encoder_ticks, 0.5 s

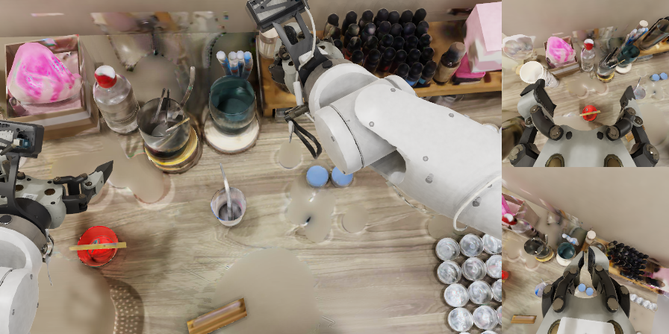R joints -3 -56 -1 -89 -13 30 32, 615 -66 267, 74 31 -59, 45 -89 10, 6. L joints 88 -84 -93 -127 78 -6 -63, 464 238 245, 83 -13 -55, -15 -99 1, 121. Camera 188 -6 1032, 31 -1 -95, -3 -100 0
2018,1409,2040,1041,1901,2385,2417,6,3050,1090,993,599,2934,1983,1330,121

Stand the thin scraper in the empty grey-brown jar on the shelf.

1948,1397,2078,1167,1865,2294,2279,0,3050,1090,993,599,2934,1983,1330,121
